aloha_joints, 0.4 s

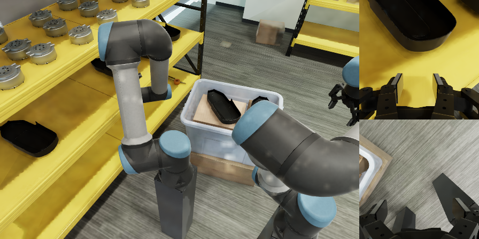R joints -204 -116 115 -88 -90 19, 330 -250 304, -1 1 -100, -69 -73 0, 85. L joints -139 -60 129 -206 -89 -17, 364 745 66, 53 49 -69, 79 -59 19, 38. Camera -500 -37 952, 60 32 -73, 47 -88 0
[-2.433, -1.043, 2.257, -3.592, -1.545, -0.291, 0.45, -3.565, -2.026, 2.012, -1.542, -1.562, 0.327, 1.00]

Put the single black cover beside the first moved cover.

[-2.790, -1.020, 2.253, -3.541, -1.429, -0.416, 0.45, -3.565, -2.026, 2.012, -1.542, -1.562, 0.327, 1.00]
